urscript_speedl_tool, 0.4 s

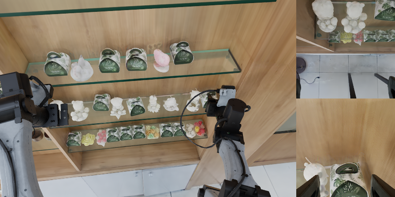R 280 637 518, 3 25 97, 100 0 -3, 56. L -324 558 363, -8 87 49, 99 1 14, 98. Camera 761, 0 78 62, 100 0 0

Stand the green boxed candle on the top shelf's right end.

speedl(in_tool([0.001, 0.003, -0.002, -0.01, 0.00, 0.01]), a=5) # right
rq_move(108) # right
speedl(in_tool([0.000, 0.000, 0.000, 0.00, 0.00, 0.00]), a=5) # left
rq_move(0) # left
